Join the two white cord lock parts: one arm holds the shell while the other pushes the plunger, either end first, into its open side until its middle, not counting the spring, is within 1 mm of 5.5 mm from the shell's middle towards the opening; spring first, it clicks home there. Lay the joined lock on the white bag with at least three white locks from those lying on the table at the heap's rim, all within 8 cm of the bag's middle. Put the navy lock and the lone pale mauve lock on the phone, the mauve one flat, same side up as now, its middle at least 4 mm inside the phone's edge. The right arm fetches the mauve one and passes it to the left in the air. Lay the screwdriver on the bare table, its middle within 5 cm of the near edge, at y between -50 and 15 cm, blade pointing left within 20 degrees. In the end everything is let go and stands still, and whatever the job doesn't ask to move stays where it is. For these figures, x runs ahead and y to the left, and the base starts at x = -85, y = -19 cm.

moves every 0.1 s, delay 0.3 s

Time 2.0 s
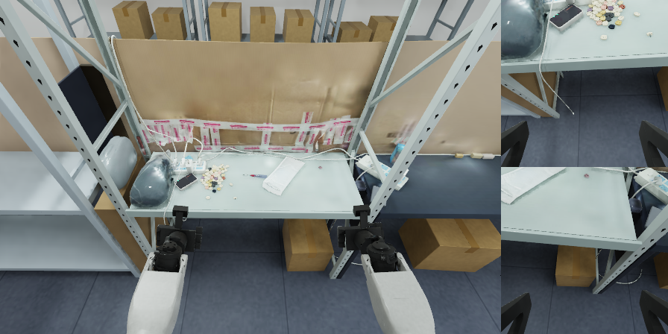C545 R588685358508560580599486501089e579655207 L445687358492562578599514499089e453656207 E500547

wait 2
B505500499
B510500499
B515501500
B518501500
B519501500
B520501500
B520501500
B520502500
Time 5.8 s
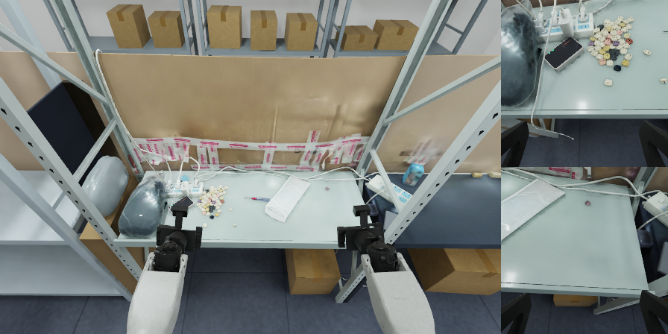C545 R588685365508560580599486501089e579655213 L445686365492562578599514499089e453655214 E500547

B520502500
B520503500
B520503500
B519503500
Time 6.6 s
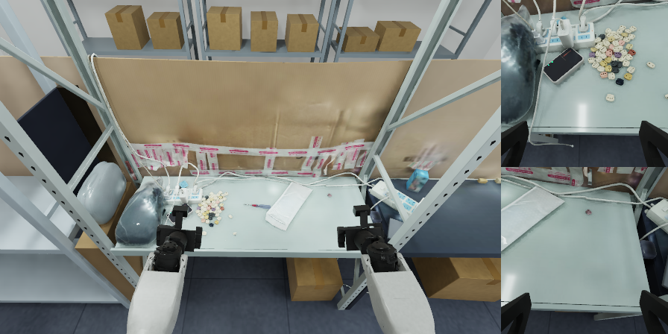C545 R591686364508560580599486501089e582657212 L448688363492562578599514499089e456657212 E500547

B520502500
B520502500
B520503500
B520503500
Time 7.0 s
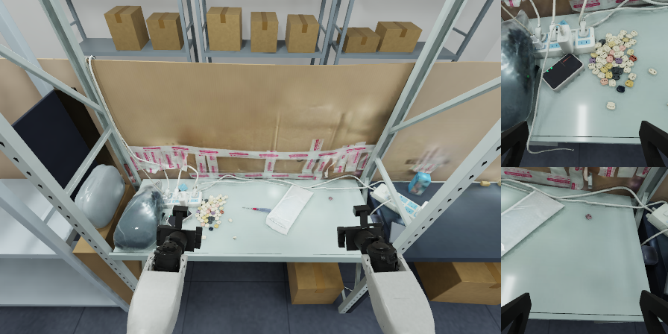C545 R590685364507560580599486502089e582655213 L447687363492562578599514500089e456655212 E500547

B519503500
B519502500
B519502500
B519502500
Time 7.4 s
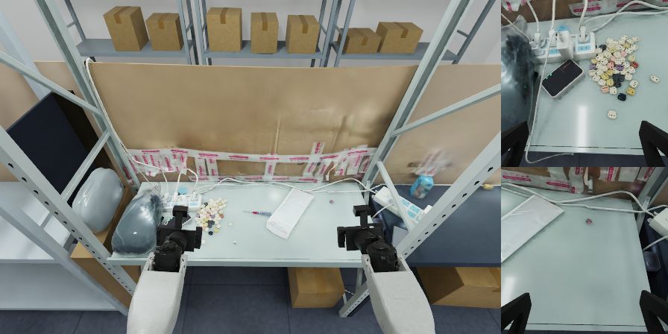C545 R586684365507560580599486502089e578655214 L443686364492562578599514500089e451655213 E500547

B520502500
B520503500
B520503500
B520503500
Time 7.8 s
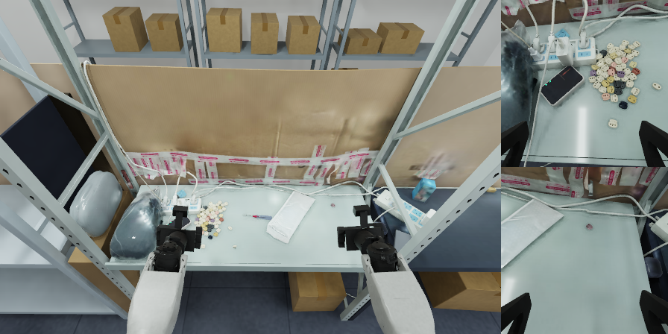C545 R589684363508560580599486501089e580654211 L446686362492562578599514499089e454655211 E500547

B520502500
B520502500
B520502500
B519502500
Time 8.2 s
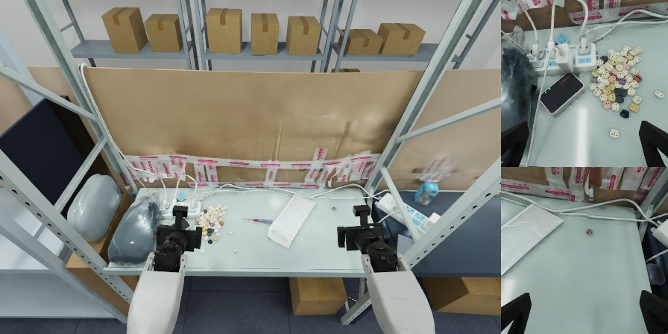C545 R589681360508560580599486501089e579651209 L446683361492562578599514499089e453652209 E500547

B519502500
B519502500
B519503500
B520503500
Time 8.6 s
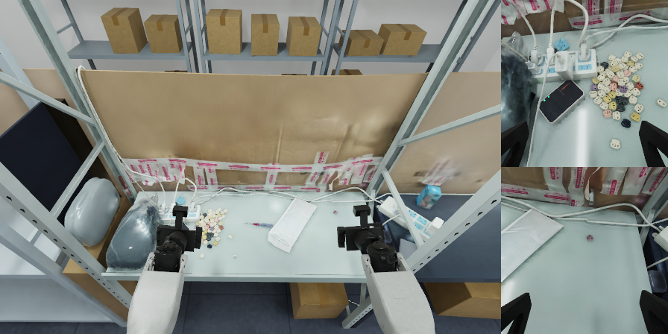C544 R588685363509560580599486500089e578655211 L445687364493562578599514498089e451655213 E500547

B520503500
B520502500
B520502500
B520502500
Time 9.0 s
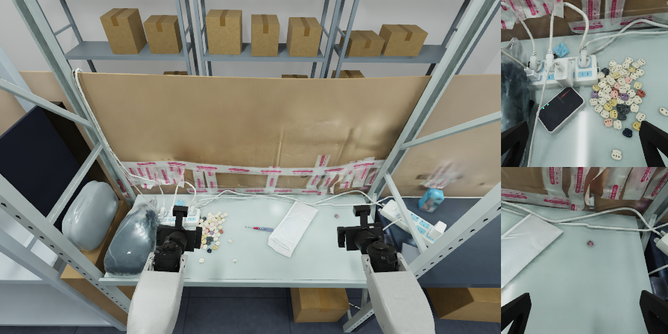C545 R588680367508560580599486501089e579650215 L445682366492562578599514499089e453650215 E500547

B519502500
B519502499
B519503500
B519503500
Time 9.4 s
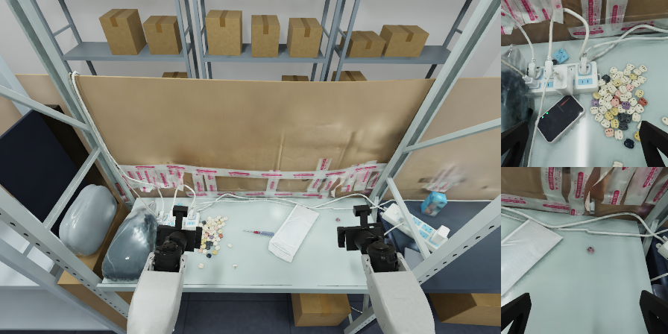C545 R587685362508560580599486500089e576655211 L444686363493562578599514499089e450655212 E500547

B520503500
B520502500
B520502500
B520502500
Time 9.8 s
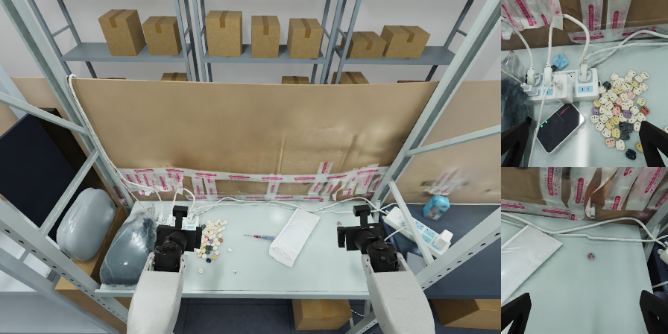C545 R589686361509560580599486500089e578656210 L446687363493562578599514498089e452656212 E500547

B520502500
B520503500
B519503500
B519503500
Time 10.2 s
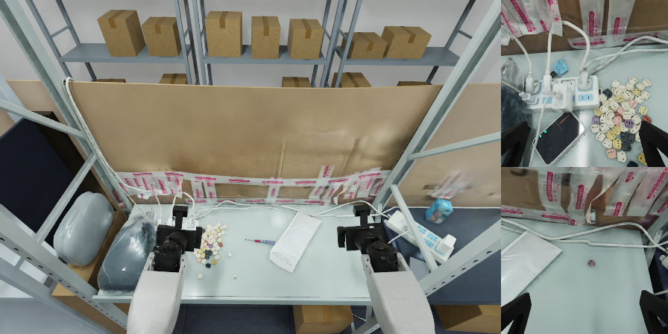C545 R589679366507560580599486502089e580649215 L446681365492562578599514500089e454649214 E500547

B519502500
B519502500
B520502500
B520502500
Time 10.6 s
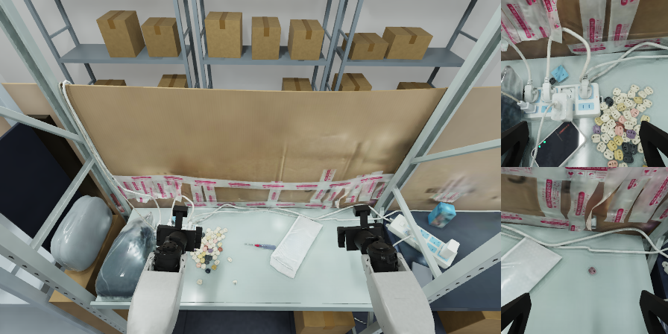C545 R588684366507560580599486501089e580654215 L445685365492562578599514500089e454654214 E500547

B520502500
B520502500
B520503500
B520503500
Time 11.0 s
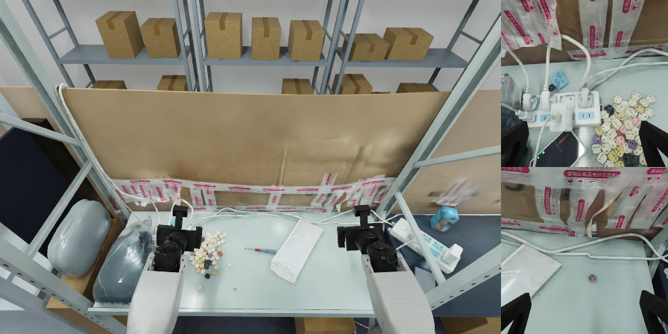C544 R587681365508560580599486500089e577651213 L444683365493562578599514499089e451652214 E500547

B519503500
B519502500
B514502500
B510502500
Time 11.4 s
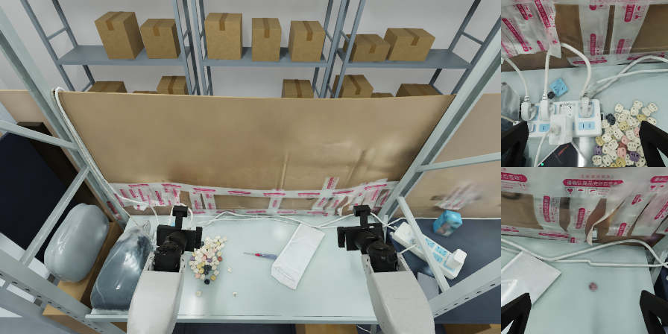C545 R592684362509560579599486499089e580654210 L449685364494562578599514497089e454654213 E500547

B505502500
hold
hold
hold
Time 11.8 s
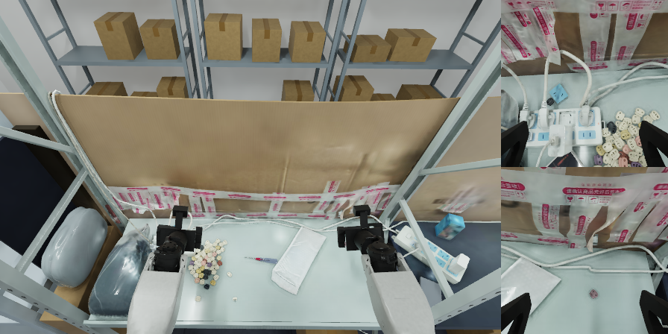C545 R589684361509560580599486500089e578654209 L446686362493562578599514498089e452655211 E500547

R491504499499494501500
R481510497498488501500
R471517496497481501494
R469521495496477500494
R465525494495474500486
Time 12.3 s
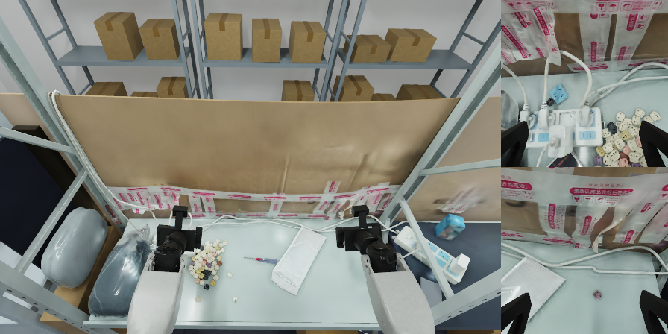C545 R580680364499561579599488510089e581648213 L443680363491562578599514500089e452649212 E500547

R465523496496474499489
R465521499497474499484
R463521499496473498490
R464522499496473497484
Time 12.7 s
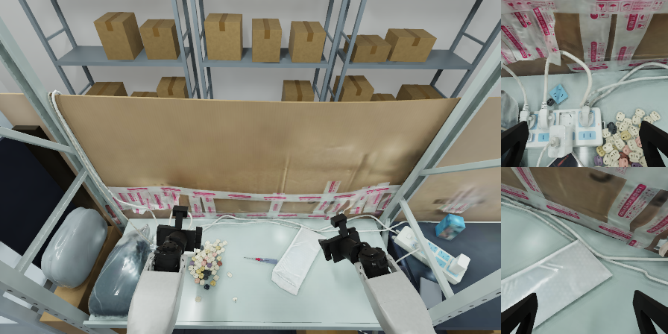C545 R563691360471566569589492545071e593646216 L443680363491562578599514500089e452649212 E500547

R465520501497473497490
R465520502497473497484
R464522502496473497490
R466520504497475497487
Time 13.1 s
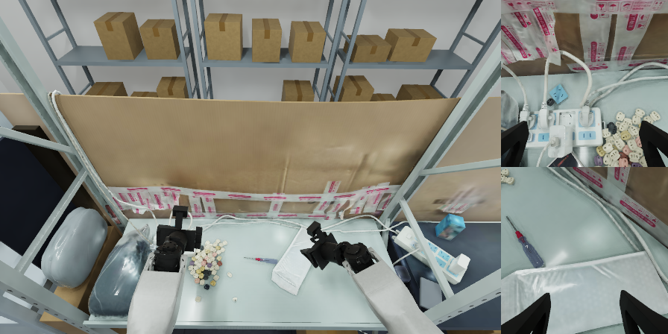C545 R544702357447570548564496577050e600643229 L443680363491562578599514500089e452649212 E500547

R469518506498477497493
R473515506499481498500
R476514505499484498500
R484511505499489499500
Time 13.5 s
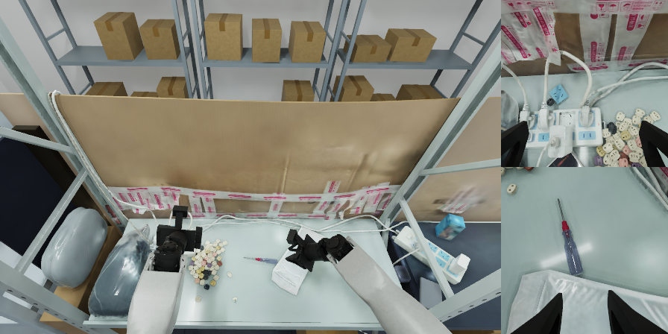C545 R531713355437574522532499595032e599639244 L443680363491562578599514500089e452649212 E500547

R490511504499492499500
R495505503500495499500
R499501502
R499498501
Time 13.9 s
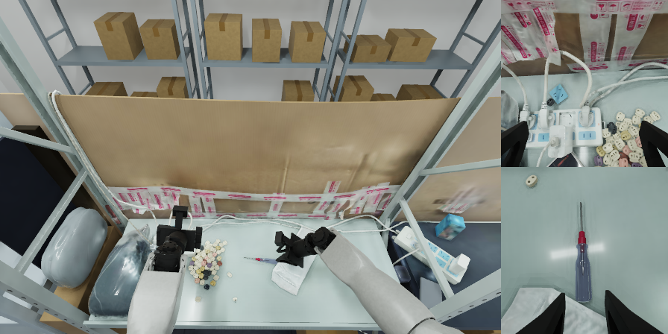C545 R524718356435575510515500599032e593637255 L443680363491562578599514500089e452649212 E500547

R499498499
R499499499
hold
hold
hold
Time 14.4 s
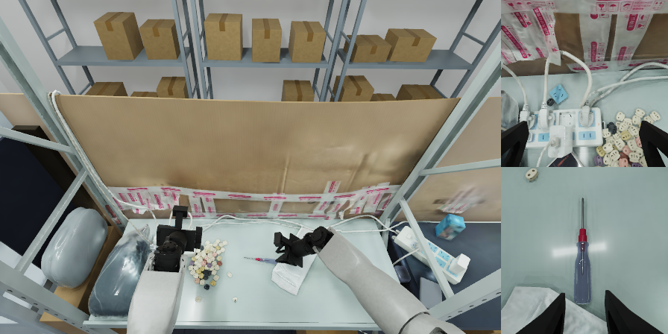C545 R524719356436576509514500599032e591637257 L443680363491562578599514500089e452649212 E500547

hold
R492505500
R486511501
R485509500
R486506501
R491505503
R493505504
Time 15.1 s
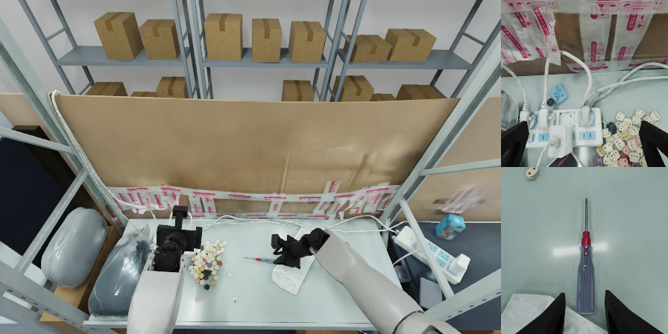C545 R520723355436576507512501599032e588637258 L443680363491562578599514500089e452649212 E500547

R493504503
R495504502
R497505502
R498504502
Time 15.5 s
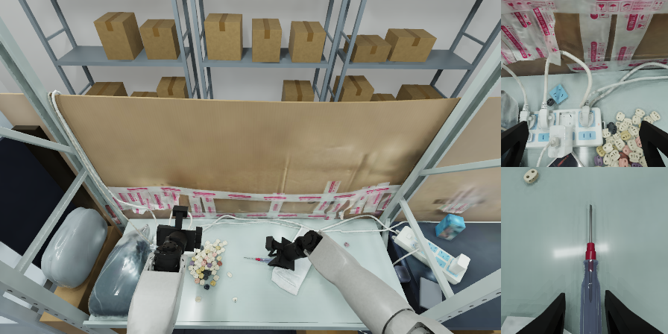C545 R517726355436576508512501599032e584637259 L443680363491562578599514500089e452649212 E500547

R500504502
R499503502
R500502502
hold
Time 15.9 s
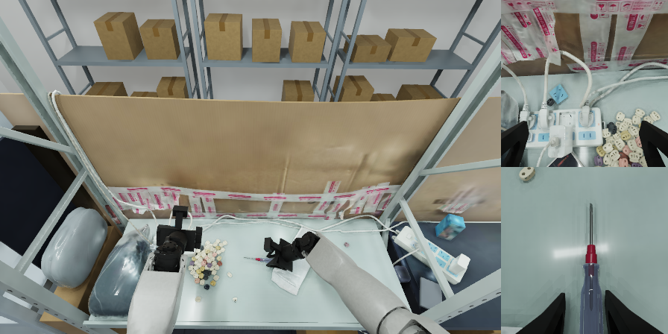C545 R516728355436576508512501599032e582637260 L443680363491562578599514500089e452649212 E500547

R500498502500501500480
R500498502500501500480
R500498502500501500490
R500498502501500500494
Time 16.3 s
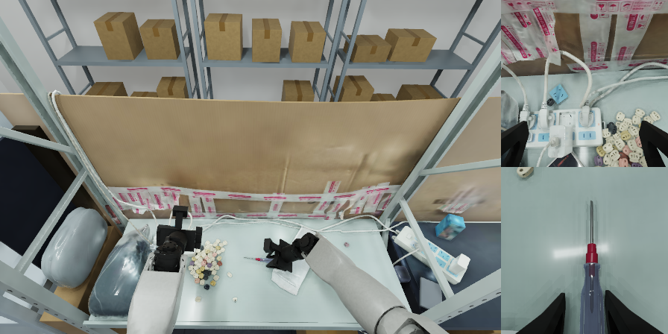C545 R516729355436576508512501599023e581637260 L443680363491562578599514500089e452649212 E500547

R500498501500500500494
R501498501500500500494
R500498501500500500504
hold
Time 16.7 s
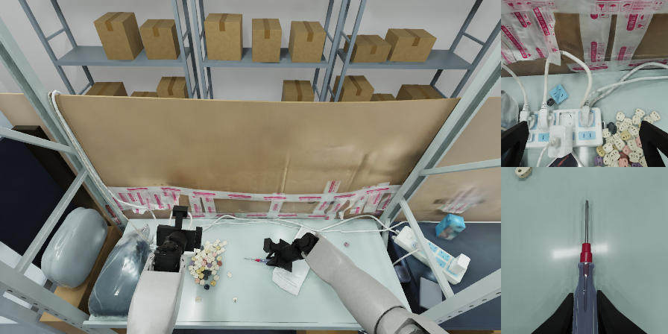C545 R516729356436576508513500599019e581637260 L443680363491562578599514500089e452649212 E500547

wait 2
R501490497 L506508502498506499500
R501481494 L513518504497511498500
R505474477 L520532506495518498482
R511486476 L509521506497512500482
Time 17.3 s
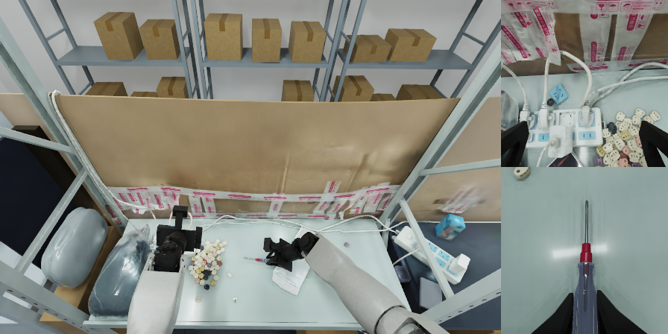C545 R516728356436576508513500599019e583637259 L444681363494562578599513498089e450649212 E500547

R518490461 L510523508496515500491
R521491449 L520531510494521499485
R519485437 L532543512492528499484
R521500433 L521542514492525502474
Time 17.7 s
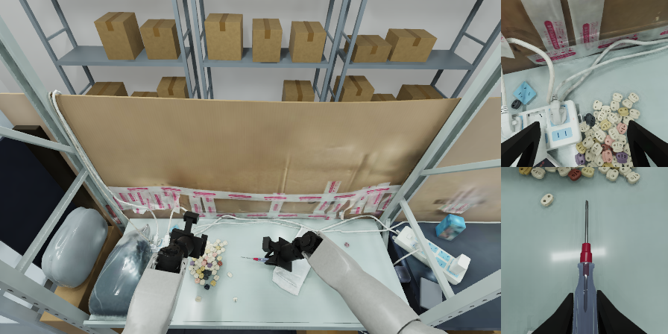C545 R516720349436576509513499599019e592639249 L451692364511567573597509477070e441647217 E500547

R522510431 L515538516493523502484
R520518437 L512529518495519502483
R518521443 L511523516496516502493
R512522460 L507517513498512502500
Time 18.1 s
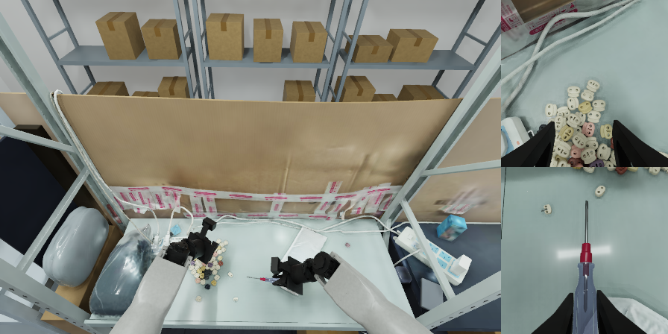C545 R522716326435576509512499599019e605640232 L466712366538575554581501441036e433643231 E500547

R508520474 L504513511498509501500
R505516490 L502507508499504500500
R503513496 L501503507
R501507500 L504502504
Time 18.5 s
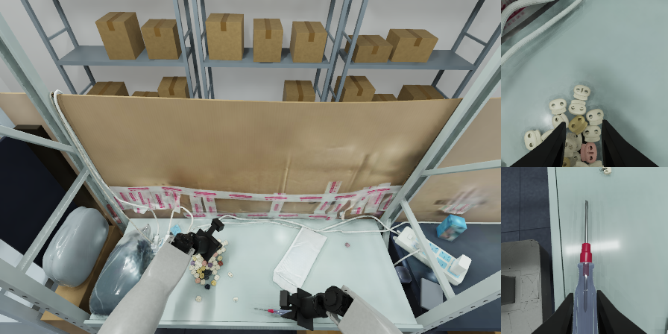C545 R527725309436576507512501599019e611640219 L469721370546578543568500427028e432640244 E500547

R500501501 L506502503
R499498501 L504502503
L503501504
L503499504
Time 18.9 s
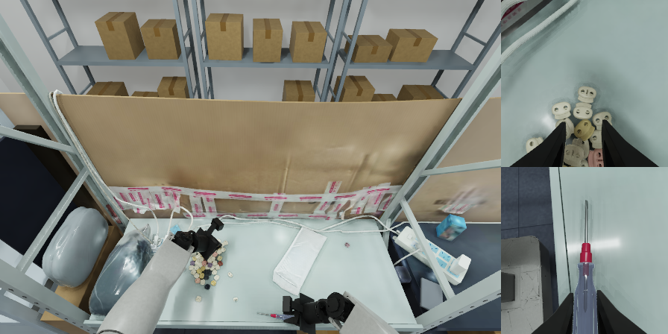C545 R529729308436577507513501599019e610640219 L469723371547578542568499427028e433639248 E500547

L503498502
L502498501
L501498501
L501498501
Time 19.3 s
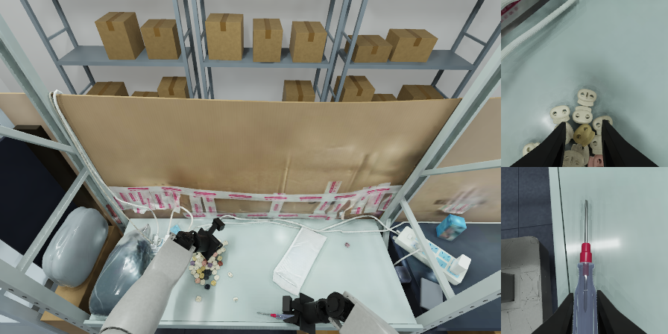C545 R528729308436577508513501599019e610640219 L469723372546578542568499427028e434639249 E500547

L501498501
L501498501
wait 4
R500499500500499500514 L502501502500496500500
R500499499500499500512 L503504504500492500500
R504487501500501500509 L506506502499490500500
R507477501500503500500 L507507500499491500500
R514471504500504501500 L505507497499495499500
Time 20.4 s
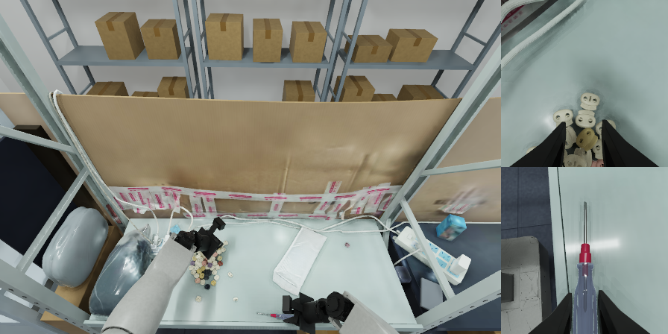C545 R528729309436576508513500599029e611640218 L470723374543578546571501430028e435639249 E500547

R527474506499506500500 L503507495
R531478506499507499500 L499506497
R519487501499504500500 L498503498
R513489500499503501500 L498502499
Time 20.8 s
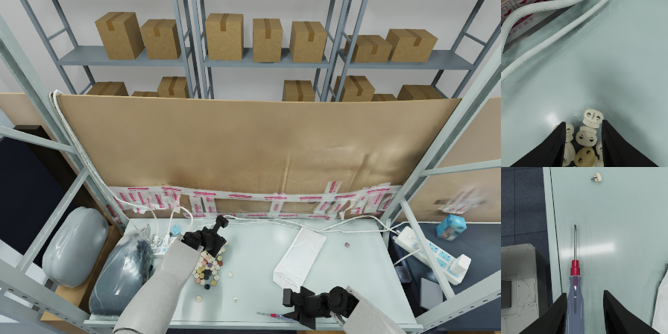C545 R531718313435575513518499598030e614639217 L472725375540578549576501435028e439640249 E500547

R514489502499503500500 L498502499
R515489502499503500500 L498503498
R515491503 L498502498
R512495502499502500500 L499501498
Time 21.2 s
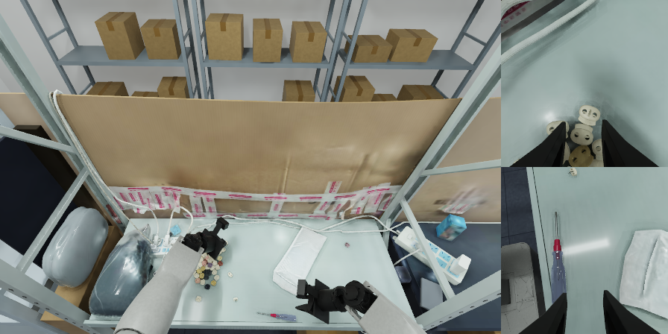C545 R537712315436575516523499597030e619636215 L472726374540578548576501435028e440640249 E500547

R508496500 L499501498
R506496499499502500500 L499501499
R507496499 L500502499
R508496498 L500502499
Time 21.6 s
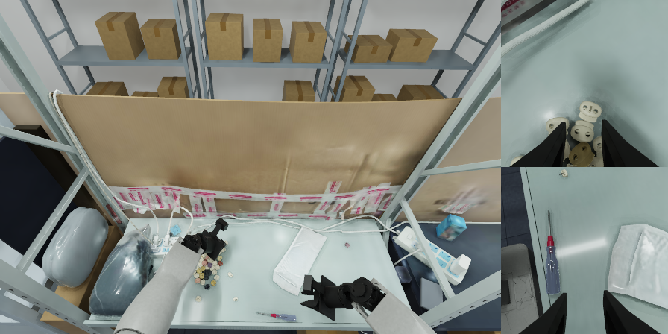C545 R542709317436575519527499596030e621635214 L471727374540578548576501436028e440640249 E500547

R508496500499501500500
R506498500 L500500501
R503500498 L499501501
R502501497 L499502500
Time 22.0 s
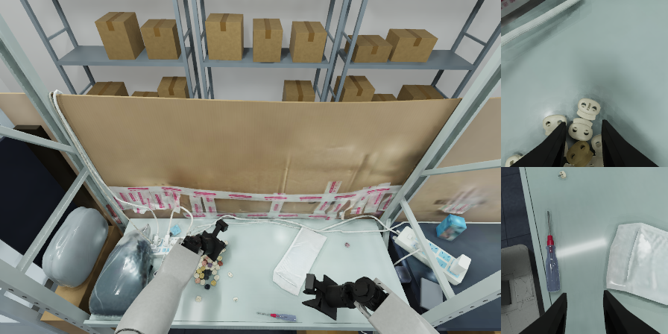C545 R543708318436575519528499596030e622635214 L471728373540578548576500436028e440640249 E500547

R502501497 L499502500
R502501497 L499502499
R502500498 L499501499
L498501499499499500484
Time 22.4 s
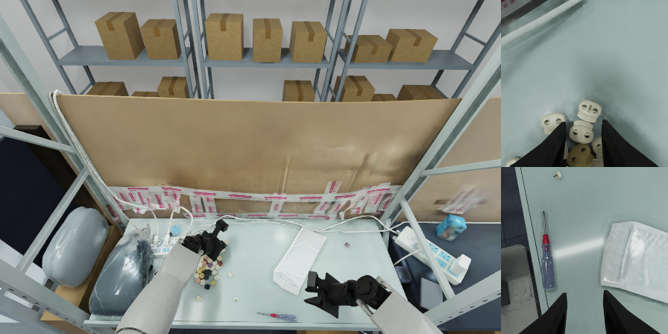C545 R544707318436575520528499596030e622635214 L472729374540578548576500435028e441640249 E500547

L498501499499499500484
L499501499499500500492
hold
hold
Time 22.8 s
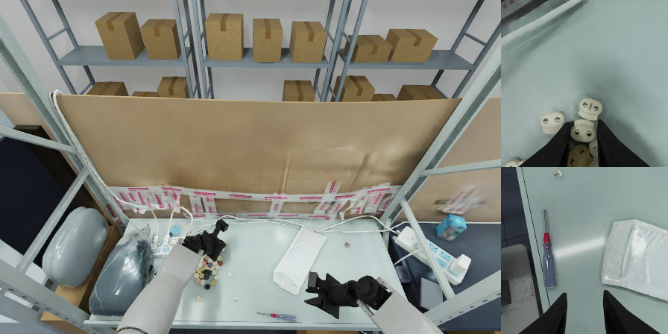C545 R544708318437575519528499596030e622635214 L472729374540578548577500436018e441640250 E500547

hold
L499499499500500500506
hold
hold
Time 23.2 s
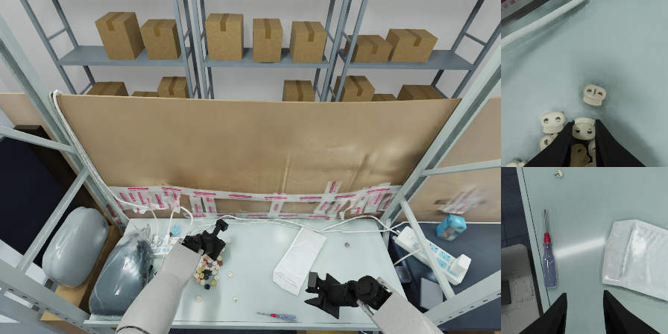C545 R544708318437575519528499596030e622635214 L472729374541578548577500436018e441640250 E500547

L501498500
hold
hold
L500497501
L500498501
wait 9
L503490499
L506482499
L525475495500502500500
L541475490500503500500
L553479487500504500500
L557483484500505500500
L564486484500505499500
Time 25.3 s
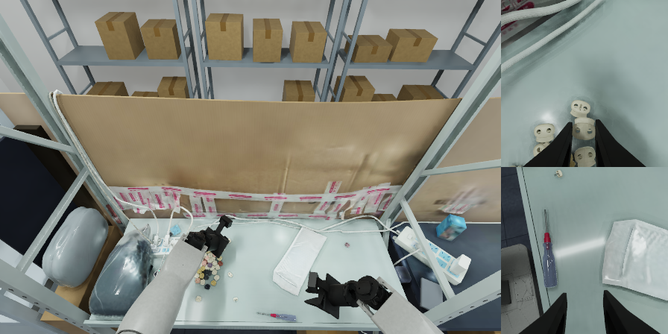C545 R544708318437575519528499596030e622635213 L479720374541578548576500435018e442641247 E500547

L565487485500504499500
L562493486500504499500
L563496486500504499500
L562502486500504500500
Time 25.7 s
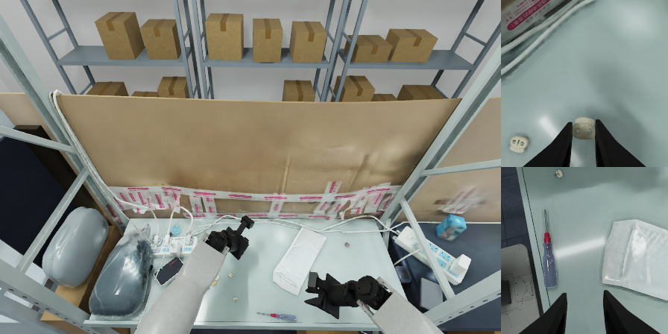C545 R544708318437575519528499596030e622635213 L501716369543578545572500431018e448643244 E500547

L562505486500504500500
L556510487499504499500
L550510489499504499500
L535510496
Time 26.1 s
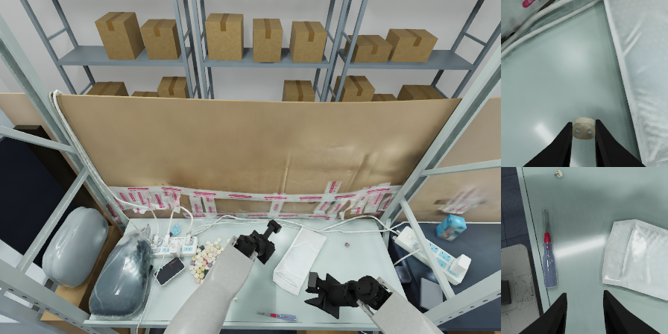C545 R544708318437575519528499596030e622635214 L524717363545578543568501427018e459644244 E500547

L524510500
L511511501
L505510500500501500500
L499506501e496497506
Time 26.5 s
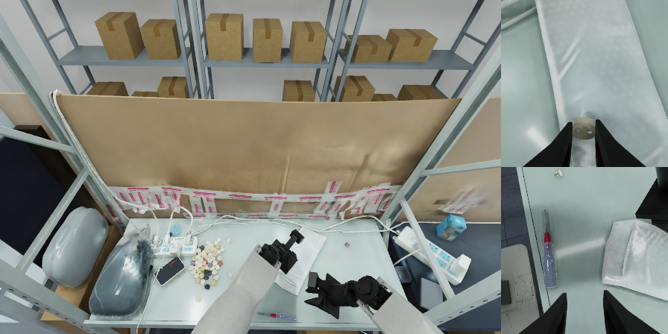C545 R544708318437575519528499596030e622635214 L541722359548578540565499424018e469643245 E500547

L499500502e495497505
L499496503
L498497503
L498498502
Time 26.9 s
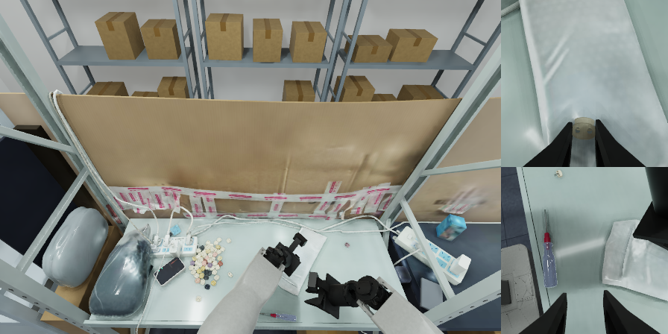C545 R544708318437575519528499596030e622635214 L542726359548578540565499424018e471643247 E500547

L499498502
L499498502
L499498502
L500498501
hold
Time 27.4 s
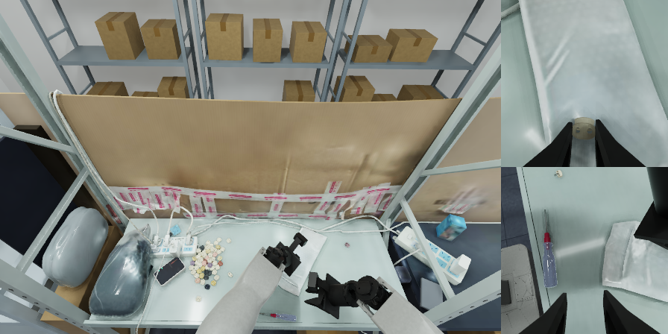C545 R544708318437575519528499596030e622635214 L542725359548578540565499424018e470642247 E500547

hold
hold
R507497503500503500500 L500499500500500500514
R514495507500505500500 L500499500500500500509
R521494510501507500500 L497489498500498500505
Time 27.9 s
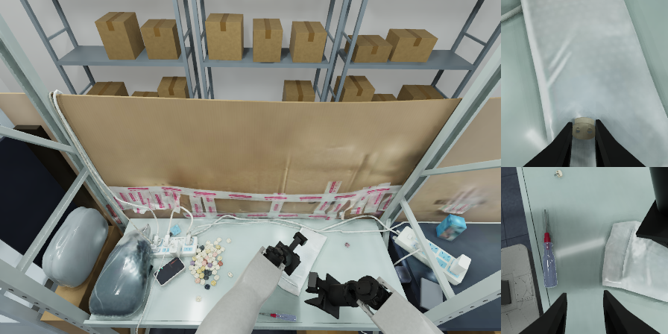C545 R544708318437575519528499596030e623634213 L542725359548578540565499424018e470642247 E500547

R524493513501508500500 L494479496500496500500
R520494510500507501500 L479475488501489500500
R514497506500505501500 L466482476500483500500
R507498503500503500500 L474497473498488500500
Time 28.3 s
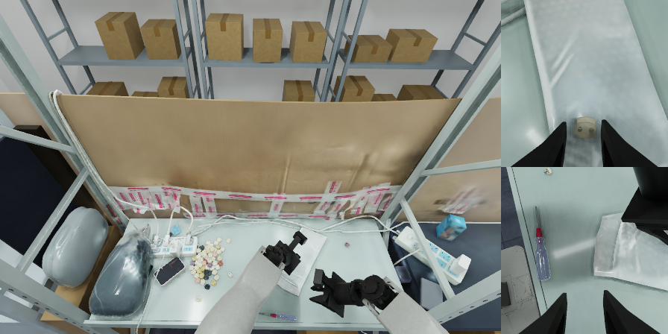C545 R551706321438575524536500593030e623634212 L541720361547578542567500425028e469643244 E500547

R502499500 L489507478497496500500e492504480
L500505489e495500496
L501499499
L500495503
